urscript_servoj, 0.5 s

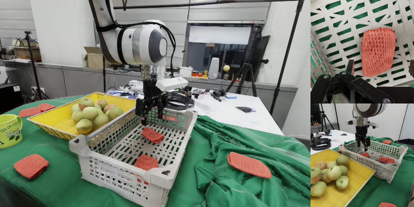R joints -25 32 18 -118 -20 145 -65, 576 -80 90, -2 -5 -100, -96 29 1, 87. Camera 93 -297 357, 86 38 -34, 42 -91 5
servoj([-0.4411, 0.5499, 0.3110, -2.0661, -0.3556, 2.5371, -1.1384])
rq_move(1)

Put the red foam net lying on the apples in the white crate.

servoj([-0.4631, 0.6373, 0.3089, -2.0658, -0.3557, 2.6475, -1.1412])
